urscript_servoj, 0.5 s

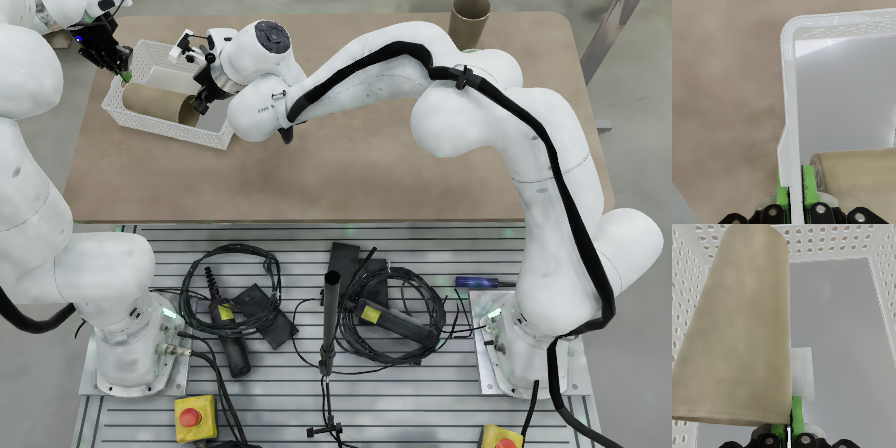R joints 37 50 24 -84 -6 168 -18, 477 315 43, 19 63 -75, 95 -30 -1, 6. L joints 3 7 8 -123 -11 125 34, 532 486 67, -4 -14 -99, -26 -95 15, 11. Camera -292 -29 997, 43 2 -90, 1 -100 -2
servoj([0.6422, 0.8640, 0.4142, -1.4591, -0.1100, 2.9279, -0.3194]) # right
rq_move(236) # right
servoj([0.0582, 0.1205, 0.1418, -2.1431, -0.1974, 2.1890, 0.6014]) # left
rq_move(222) # left

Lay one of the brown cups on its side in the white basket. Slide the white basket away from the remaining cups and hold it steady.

servoj([0.6460, 0.8679, 0.4093, -1.4563, -0.1105, 2.9211, -0.3166]) # right
rq_move(200) # right
rq_move(254) # left
